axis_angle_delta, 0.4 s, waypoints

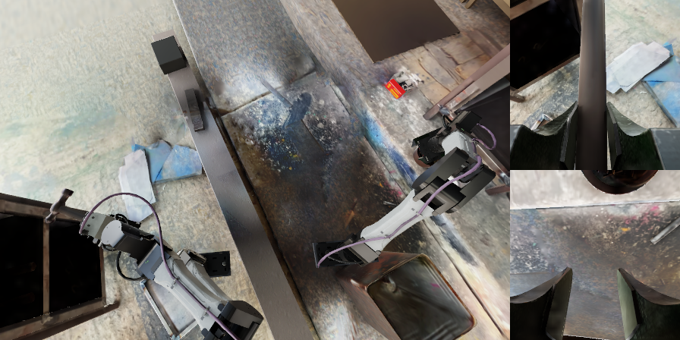R 343 -615 384, 23 -36 -90, -95 -29 -13, 48. L 133 477 517, 36 85 -40, 91 -40 -3, 28. Camera 40 44 1271, 31 -1 -95, -9 -100 -1

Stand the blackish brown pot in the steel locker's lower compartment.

right position: -1.2 -5.7 -2.7; rotation: -0.16 -0.07 -0.98 21.7; gripper: 4.9
left position: -2.5 3.0 2.0; rotation: 0.46 -0.21 0.86 13.6; gripper: 0.0
